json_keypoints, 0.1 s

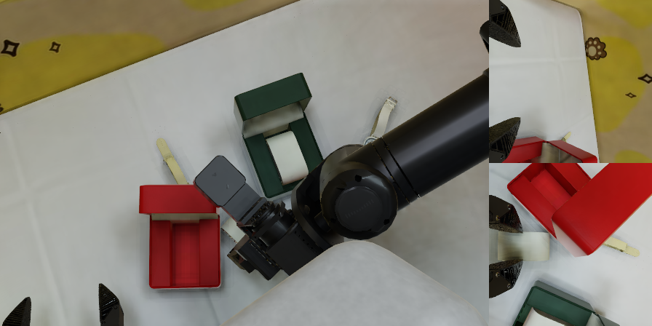R 260 -34 42, 20 11 -97, 45 -89 0, 36. L 276 231 92, 81 -12 -57, -16 -99 -2, 92. Camera 159 15 1013, 21 -8 -97, -34 -94 0
{"right": {"points": [235.1, -46.4, 158.9, 247.2, -9.0, 42.2, 272.3, -58.5, 42.1]}, "left": {"points": [178.3, 245.7, 160.2, 267.0, 175.8, 90.9, 284.9, 286.7, 92.9]}}

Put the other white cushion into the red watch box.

{"right": {"points": [235.0, -47.2, 175.9, 250.0, -15.7, 59.1, 269.2, -53.6, 59.1]}}
